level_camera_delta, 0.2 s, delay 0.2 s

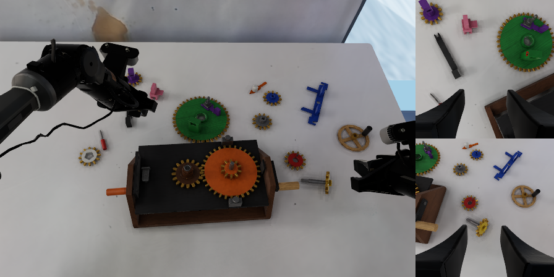R 311 484 247, -14 76 63, 97 0 23, 39. L -156 538 411, 20 92 33, 93 -8 -35, 51. Camera 683, 2 85 52, 100 -2 0

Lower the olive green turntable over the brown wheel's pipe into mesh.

R504502493501502502501 L589542522498504507501
